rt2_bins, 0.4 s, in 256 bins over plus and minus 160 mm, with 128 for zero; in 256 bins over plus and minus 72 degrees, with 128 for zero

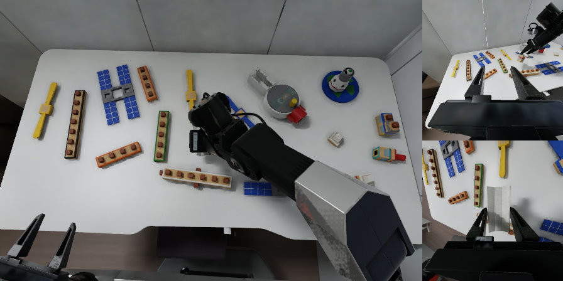R 373 60 117, 34 40 -85, 20 -92 -35, 43. L 150 292 249, 98 -18 -12, -18 -98 -4, 52. Camera 178 23 690, 32 2 -95, 8 -100 0

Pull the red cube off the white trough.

0 117 137 162 181 152 138 255 194 73 142 120 135 83 116
